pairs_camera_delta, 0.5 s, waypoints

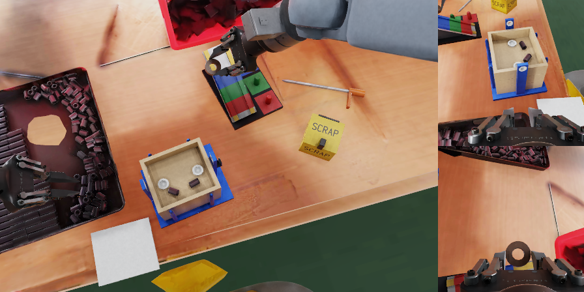R -9 -176 810, -56 14 82, -26 -97 -1, 35. L -268 76 683, 63 14 77, 22 91 -35, 21. Camera 837, 0 -35 -94

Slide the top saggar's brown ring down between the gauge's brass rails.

R: position x=+13 y=-42 z=+50 rotation rx=+5.3 ry=-1.5 rz=-0.5 grip=-35 | L: position x=+1 y=-1 z=+0 rotation rx=+0.0 ry=+0.0 rz=-0.1 grip=+1
